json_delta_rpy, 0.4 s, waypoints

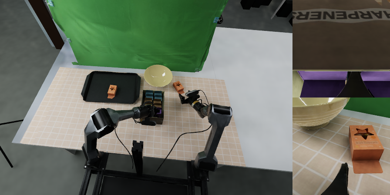R 494 -239 39, 83 43 -34, 46 -89 0, 72. L 310 21 79, 48 2 -87, 0 100 2, 50. Camera -170 11 982, 54 3 -84, 8 -100 2

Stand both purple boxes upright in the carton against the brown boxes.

{"right": {"position": {"x": 2.0, "y": 0.2, "z": 2.0}, "rotation": {"roll": 0.3, "pitch": -0.2, "yaw": 0.2}, "grip": 0.73}, "left": {"rotation": {"roll": -0.3, "pitch": 0.8, "yaw": -0.3}, "grip": 0.60}}
